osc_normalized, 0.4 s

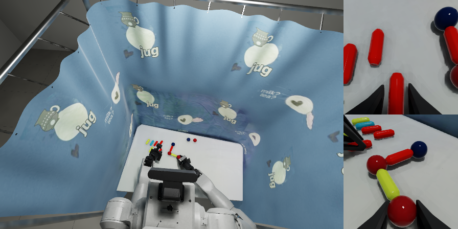R 417 -50 23, 67 62 -40, 68 -73 1, 33. L 461 119 17, 64 -30 -71, -42 -91 0, 30. Camera 53 12 1400, 49 2 -87, 9 -100 2

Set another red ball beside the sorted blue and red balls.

[0.013, 0.003, 0.045, -0.064, 0.071, 0.009, 0.40, -0.001, -0.062, 0.205, -0.032, -0.008, -0.077, 0.20]
